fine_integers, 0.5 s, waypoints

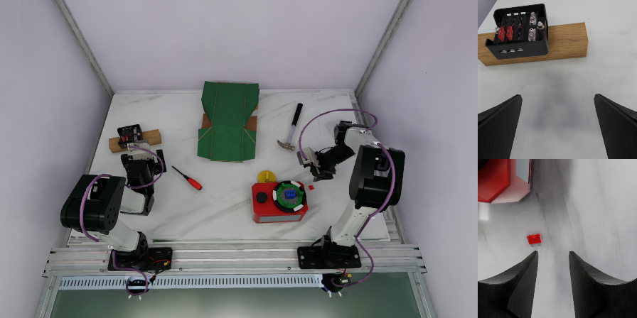R 286 -291 56, -6 55 -83, 99 15 2, 37. L 353 330 77, 95 23 -22, 21 -97 -9, 84. Camera -184 -6 960, 51 -1 -86, -1 -100 0
28627,-29134,5632,-17280,-20174,-5487,3700,35254,32979,7718,-23025,-1635,-18197,8420

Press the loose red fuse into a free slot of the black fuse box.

26854,-29758,5882,-17445,-20030,-4884,3648,35259,32980,7726,-23022,-1636,-18200,8420
